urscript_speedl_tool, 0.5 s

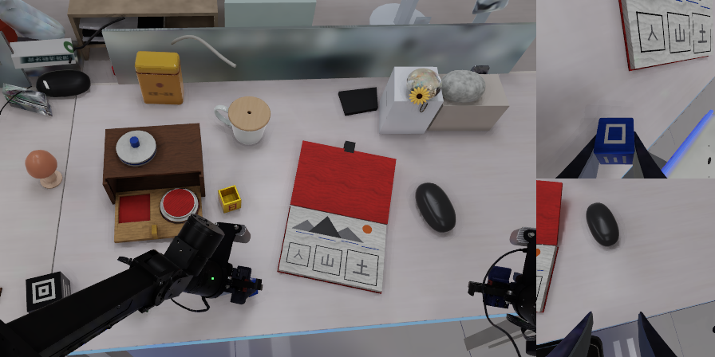R 431 695 233, 10 77 64, 99 0 -15, 39. L 15 823 245, 62 78 12, 77 -56 -29, 28. Camera 865, 6 86 50, 100 -7 0

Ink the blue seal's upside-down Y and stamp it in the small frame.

speedl(in_tool([0.000, 0.000, 0.000, 0.00, 0.00, 0.00]), a=5) # right
rq_move(138) # right
speedl(in_tool([-0.004, 0.009, 0.006, -0.29, 0.12, 0.62]), a=5) # left
rq_move(255) # left
